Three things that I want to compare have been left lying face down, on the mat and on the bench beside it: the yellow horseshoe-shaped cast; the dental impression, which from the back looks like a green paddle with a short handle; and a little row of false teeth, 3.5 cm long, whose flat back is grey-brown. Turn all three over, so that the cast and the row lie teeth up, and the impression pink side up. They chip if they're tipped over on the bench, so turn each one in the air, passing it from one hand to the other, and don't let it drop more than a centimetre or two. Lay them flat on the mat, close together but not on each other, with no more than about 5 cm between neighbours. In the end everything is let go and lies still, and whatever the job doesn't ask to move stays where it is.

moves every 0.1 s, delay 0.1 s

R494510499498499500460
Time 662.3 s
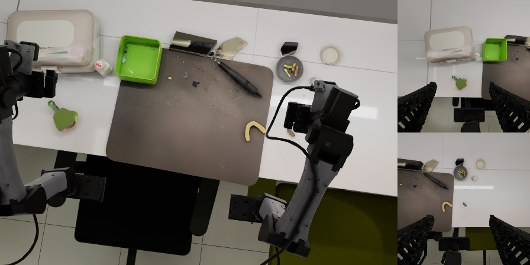C582 R576760298505591542599502483094 L399755321506589546599501485094

R489520498497498500460
R482531497495497501461
R481532495496497500479
R482527496498498499489
R482527497498499498500
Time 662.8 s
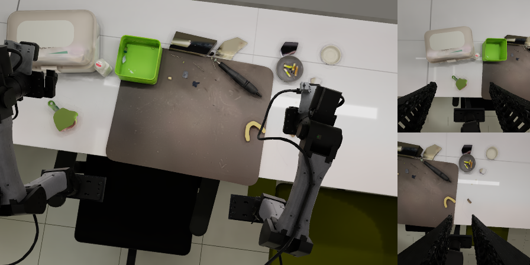C582 R570772297500594533599504489034 L399755321506589546599501485094

R482529498498499498500
R482532497498499499500
R490520498
R490519499500501499500
R487522500500500499500
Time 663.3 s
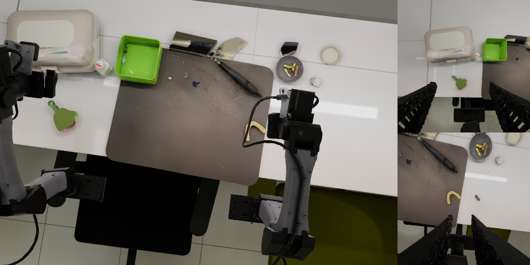C582 R562785295498597525600504494034 L399755321506589546599501485094

R481531497497498499500
R487522498
R488522499499500499500
R487526500498500499500
R482536497495499499500
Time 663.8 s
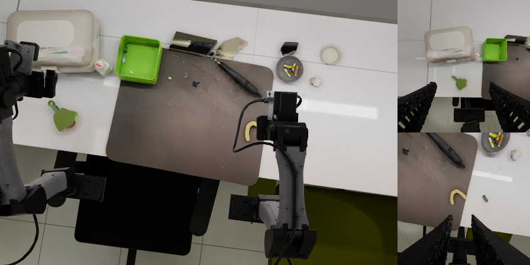C582 R555796294497598521600504499034 L399755321506589546599501485094

R488525498496500499500
R489528500496501499500
R488532500496500499500
R485539497494499499500
R489530497495500499500
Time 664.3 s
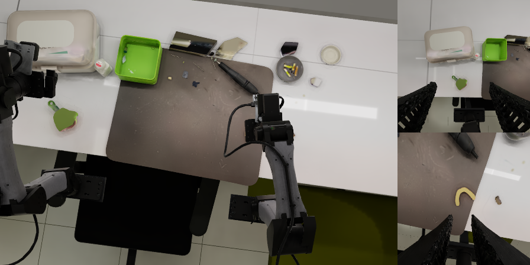C582 R549808293495599515600504503034 L399755321506589546599501485094

R493525500496500500500
R495522501
R495524499496500500500
R494523496495499500500
R495518498496500500500
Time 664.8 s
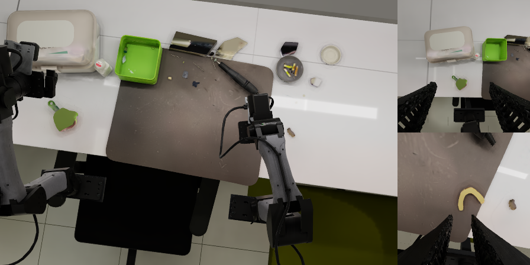C582 R546817293495599511600504505034 L399755321506589546599501485094

R496513497
R497512496
R498512495
R498514494497500500500
R498514494497500500500
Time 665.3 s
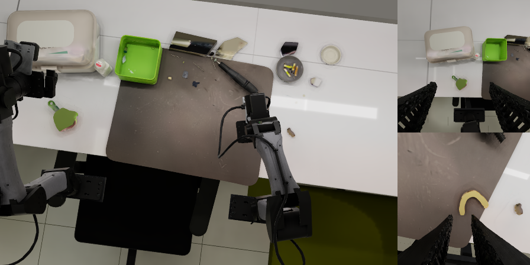C582 R545821294496599510600504506034 L399755321506589546599501485094

R498514494497500500500
R498510495497501500500
R498508495497501500500
R498505495497501500500
R499505494497501500500
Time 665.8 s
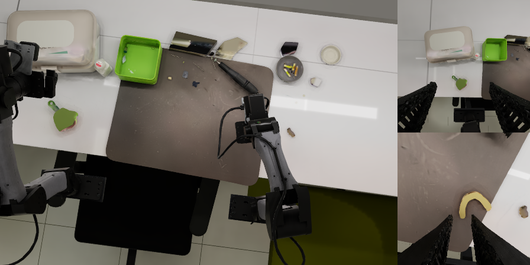C582 R544824294496599510600504506034 L399755321506589546599501485094

R499505493496501500500
R499505493496501500500
R500504493497500500500
R500503494
R500501496
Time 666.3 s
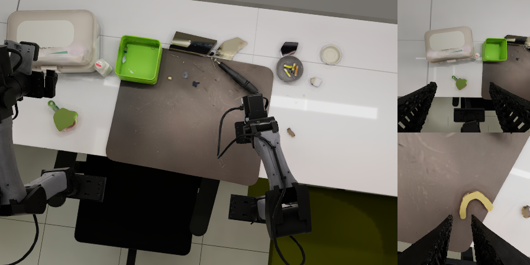C582 R544825293496600508600504506034 L399755321506589546599501485094

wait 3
R500502500
R500505500
R500507500500501500500
R500509501
R500510502
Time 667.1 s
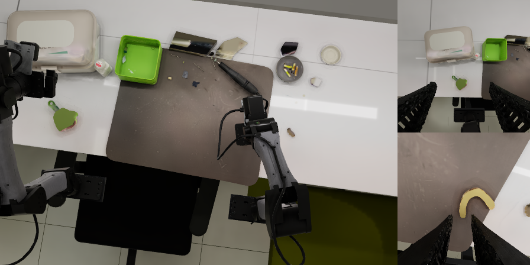C582 R544826292496600507600504505034 L399755321506589546599501485094

R500510503
R500510504
R500510505
R500509505
R500509504
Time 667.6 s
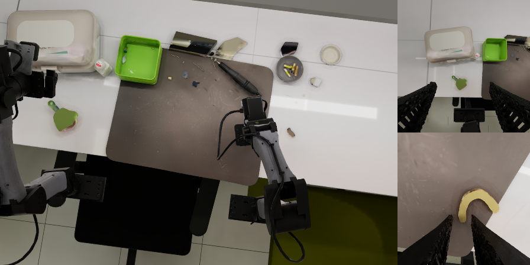C582 R545830292496600506600503505034 L399755321506589546599501485094

R499509504
R499509504
R499509504
R499510505
R500507504
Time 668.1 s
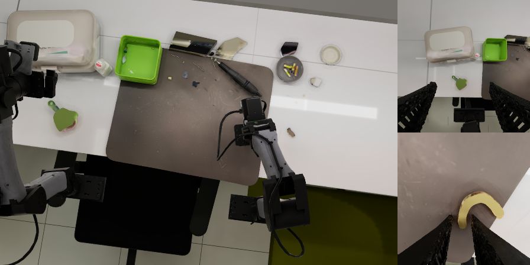C582 R544833292496600506600503505034 L399755321506589546599501485094

R499508504
R500500500500500500500
hold
R500499500
R500498501
R500497501
R500496501
R500495501
R500494501
R500494501
R500494501
R500493501501500500466 L509504499500503496460
R500493501501500500466 L518509497501507492460
R500493502501500500488 L529514495502510487460
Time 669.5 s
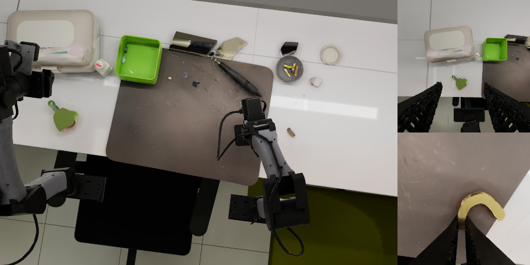C582 R545833292497600506600503505012 L399756321507589545599500485065

R500493503502500500489 L538511495504513483477
R499493505502500501489 L543506495507516481487
R499495506 L546504497509517479500
R499486505502500503490 L547505497508518479500
R499477502501500506490 L548504497509518478500
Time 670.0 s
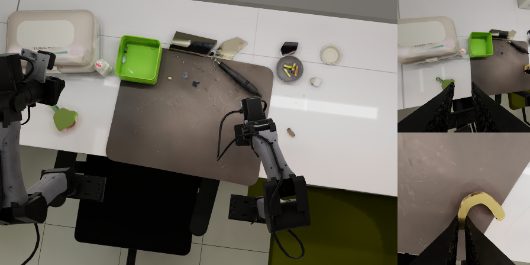C582 R544831292496600506600503505011 L409765318528587541595482474032

R495466501501499514490 L549503498509518478500
R492460500501499521490 L548502497509518478500
R483461498500497526490 L548500497509518478500
R474463495499495528490 L547500496509518477500
R464467496500494530490 L547500496509517477500
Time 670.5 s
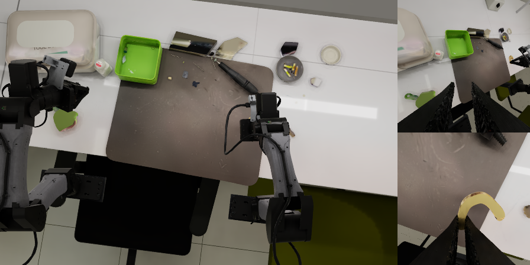C582 R543817295478597511598521502011 L424774316553577535582463457032

R459469497500495531490 L547499495509517476500
R456470500501496532490 L547498495509517476500
R455469503502497533490 L546496495509516475500
R454467505503497533490 L545496495508516475500
R453465507503498534490 L544495495508516475500
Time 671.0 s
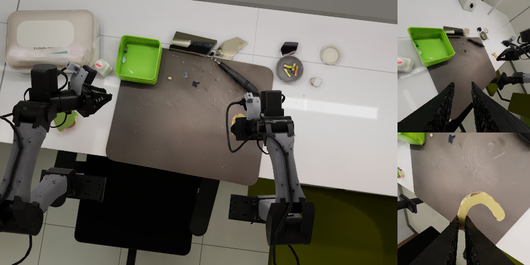C582 R530808294447584509585553506011 L439782314575561526563448443032

R453463509504499534490 L544494495508517475500
R452461511506499534490 L544496495507517475500
R453461512506499535490 L544499495506517475500
R454464510505499535490 L543499495506517475500
R455467508504498535490 L542496495507517475500
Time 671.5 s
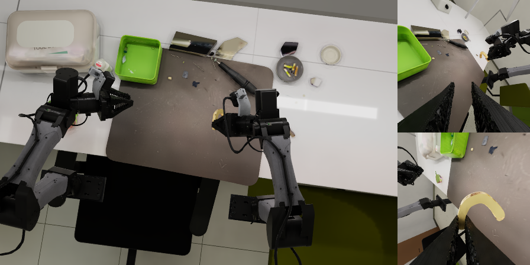C582 R514796296421560512561579507011 L453790312590541513538437432032

R456465508504498535490 L541492495508517475500
R458463509506498534490 L539489494508516476500
R462462510507498532490 L535485494509515477500
R469464509508498527490 L527482494509513481500
R474467509509497523490 L520480494509511483500
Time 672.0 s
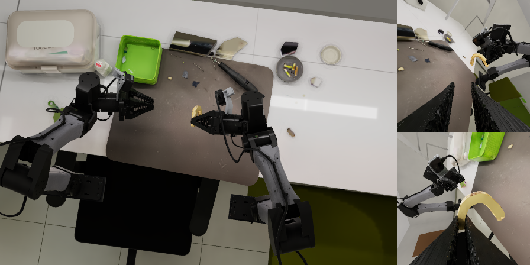C582 R498789298405530513531595504011 L468796311598519499512431428032

R477473507508497520490 L515481493508510486500
R481482505507497517490 L513486491506509489500
R485487502506498514490 L510489491505508491500
R489489501506498511490 L508490492504507493500
R491490501507499509490 L507492493503506495500
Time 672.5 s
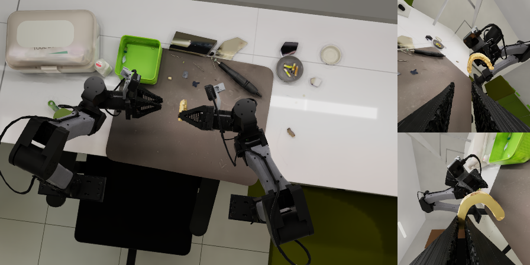C582 R491783300401511513512599507011 L474794311600507493499434425032

R492495501506500507490 L508493493503505496500
R492499500505500505490 L509494493503505497500
R492502500504501505490 L510496495502504497500
R494503502504502504490 L508496497502503497500
R497505503503502503490 L506496499502502498500
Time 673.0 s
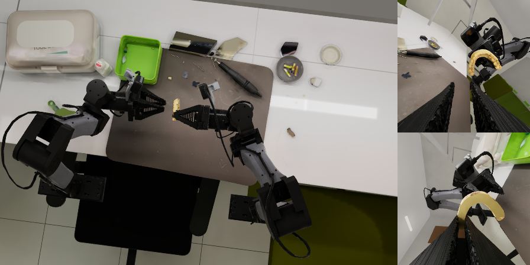C582 R486779300401502510503599510011 L476794309599504489494435424032

R500505503503503502490 L504494501502501498500
R501506503503503501490 L503494501502501498500
R501507503503503501490 L503494501503501498500
R501507502503502501490 L503494501503501498500
R501506502503502501490 L503495502
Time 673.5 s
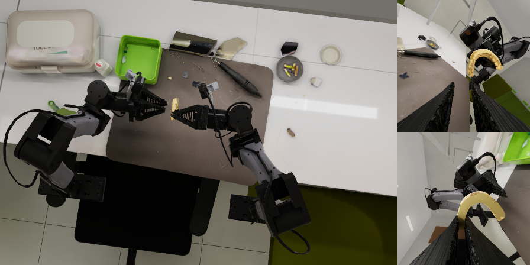C582 R486779300401501511502599510011 L477793309599503489493436424032

R500501501503501501490 L503496502
R500497501504501501490 L502498501
R500497500
hold
hold
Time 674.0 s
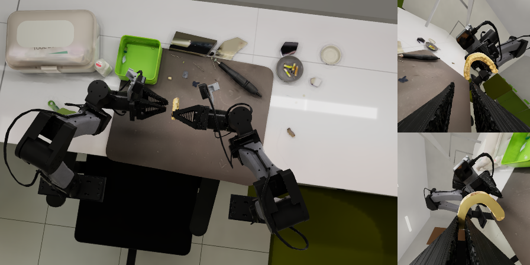C582 R486780301401500512502599512011 L477792309599502488492437423032

hold
hold
L506497500499501499500
L511494499
L514492499499501497500
L509493500
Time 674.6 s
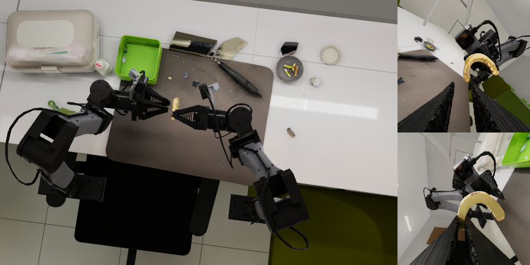C582 R486780300401500512501599513011 L480791308599501486489437423032

L508496502
L507496503
L509496503
L507497503
L506499503
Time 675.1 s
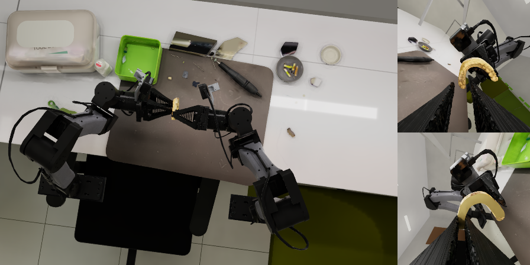C582 R486780300401500512501599514011 L483790307599499484487437424032

L506500502
L507500501
L505500502
L503500504
L501501505
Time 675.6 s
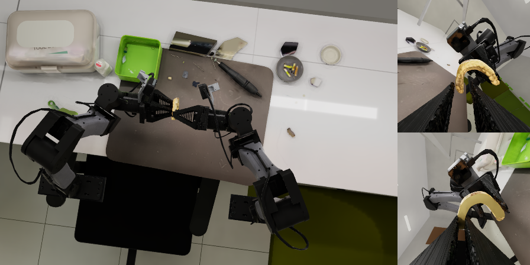C582 R486780300401500512502599514011 L485790306599499484487437423032

L501501505
L501501504
L501501504
L501501503
L500501502
